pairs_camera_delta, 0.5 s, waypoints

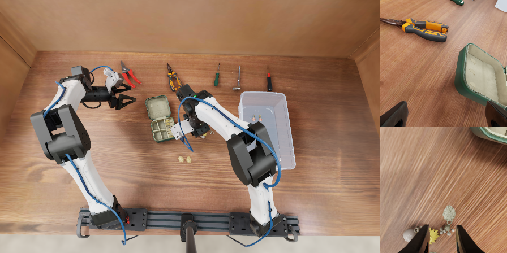R 22 16 881, -2 37 93, -49 -82 31, 24. L -245 -133 874, 82 -10 56, 44 74 -51, 68. Camera 857, 0 -37 -93

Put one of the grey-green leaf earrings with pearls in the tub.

R: position x=-6 y=-4 z=-3 rotation rx=+1.6 ry=-0.1 rz=-1.5 grip=+1 | L: position x=+0 y=-1 z=+0 rotation rx=+0.2 ry=+0.0 rz=+0.1 grip=+1
